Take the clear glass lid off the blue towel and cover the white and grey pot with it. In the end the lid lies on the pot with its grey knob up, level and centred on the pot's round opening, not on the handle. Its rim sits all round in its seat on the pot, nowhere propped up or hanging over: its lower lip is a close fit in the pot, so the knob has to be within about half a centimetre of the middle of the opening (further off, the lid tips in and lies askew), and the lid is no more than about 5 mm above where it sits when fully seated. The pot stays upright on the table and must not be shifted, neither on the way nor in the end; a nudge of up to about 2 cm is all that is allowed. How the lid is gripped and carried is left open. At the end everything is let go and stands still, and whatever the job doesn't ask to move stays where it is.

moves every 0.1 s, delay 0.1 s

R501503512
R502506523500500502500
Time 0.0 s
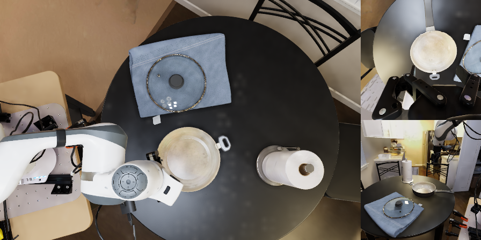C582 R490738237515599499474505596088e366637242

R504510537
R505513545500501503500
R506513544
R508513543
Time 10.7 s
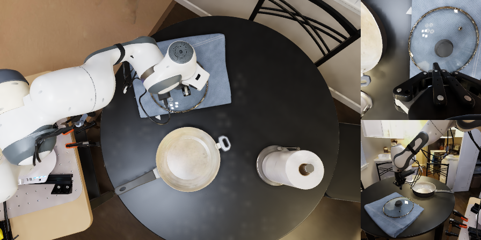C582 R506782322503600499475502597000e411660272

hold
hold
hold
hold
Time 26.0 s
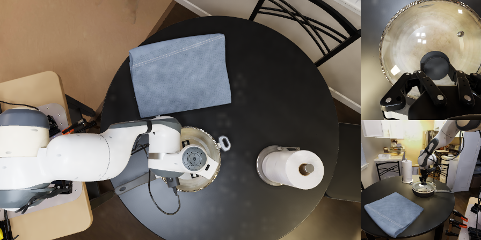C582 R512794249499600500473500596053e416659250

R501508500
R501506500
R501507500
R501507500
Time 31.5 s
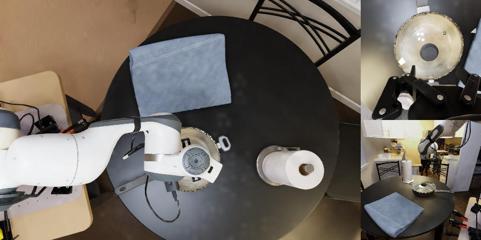C582 R511769249498600501473499596088e405650248

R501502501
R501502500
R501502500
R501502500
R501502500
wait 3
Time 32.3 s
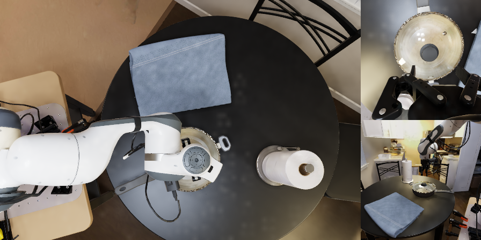C582 R511770249498600500472499596088e405650249

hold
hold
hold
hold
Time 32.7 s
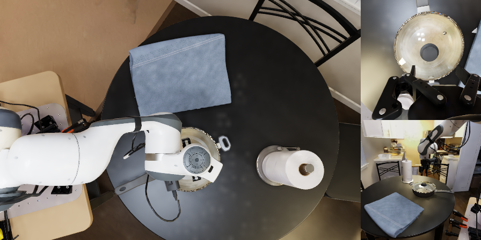C582 R512770249498600500473499596088e405650249

hold
hold
hold
hold
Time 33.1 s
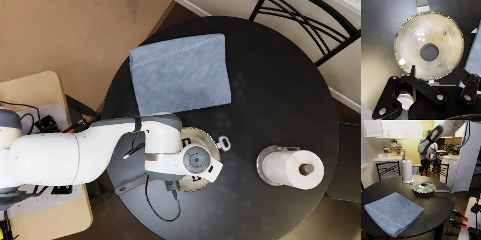C582 R512770249498600500473499596088e405650249

hold
hold
hold
hold
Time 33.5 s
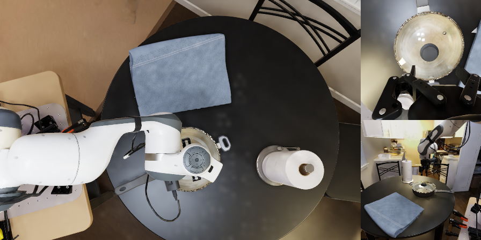C582 R512770249498600500473499596088e405650249

hold
hold
hold
hold
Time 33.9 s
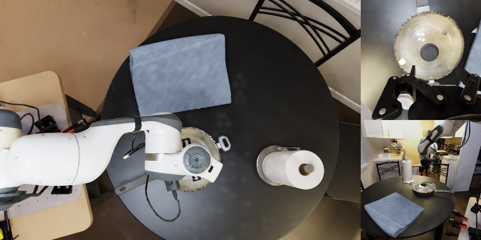C582 R512770249498600500473499596088e405650249

done
